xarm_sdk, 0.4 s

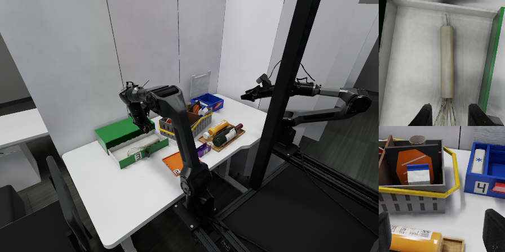R 215 -244 249, 89 26 -38, 28 -96 -2, 65. L 426 258 138, 14 -26 -95, -98 -18 -10, 24. Camera -306 599 662, 64 -55 -54, -65 -76 0
right.set_servo_cartesian([215.0, -244.4, 248.8, -177.2, -67.9, 13.5])
right.set_gripper_position(551)
left.set_servo_cartesian([425.9, 257.7, 137.8, -174.2, -16.5, -81.1])
left.set_gripper_position(205)

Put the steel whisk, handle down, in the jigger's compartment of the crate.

right.set_servo_cartesian([215.0, -244.4, 248.6, -177.2, -67.9, 13.5])
right.set_gripper_position(555)
left.set_servo_cartesian([424.1, 268.2, 137.1, -174.9, -15.0, -81.0])
left.set_gripper_position(216)
